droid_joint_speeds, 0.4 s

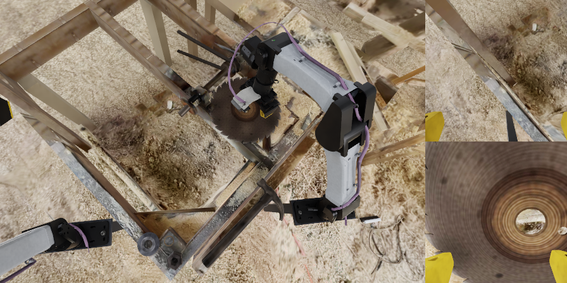R joints 25 134 118 -83 -4 -95, 374 -210 62, -17 0 -99, 85 51 -15, 79. L joints 13 78 98 -82 5 11, 282 453 304, 47 3 -88, 2 -100 -2, 94. Camera 55 6 722, 29 -8 -96, -10 -99 5

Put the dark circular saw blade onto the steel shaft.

[0.01, 0.01, 0.01, 0.00, 0.01, 0.00, 0.18, 0.00, 0.00, 0.00, 0.00, 0.00, 0.00, 0.00]
